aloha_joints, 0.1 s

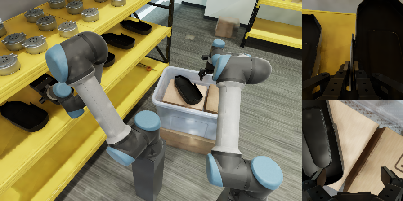R joints -161 -32 60 -116 -86 -21, 706 153 -48, -5 5 -100, 64 -76 -7, 85. L joints -100 -56 124 -211 -86 -9, -38 905 83, 7 79 -61, 100 -2 8, 6. Camera -500 -37 952, 60 32 -73, 47 -88 0
[-1.743, -0.981, 2.170, -3.674, -1.499, -0.155, 0.07, -2.805, -0.551, 1.041, -2.026, -1.507, -0.370, 1.00]

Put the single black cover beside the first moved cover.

[-1.743, -0.981, 2.170, -3.674, -1.499, -0.155, 0.00, -2.745, -0.437, 0.968, -2.072, -1.502, -0.424, 1.00]
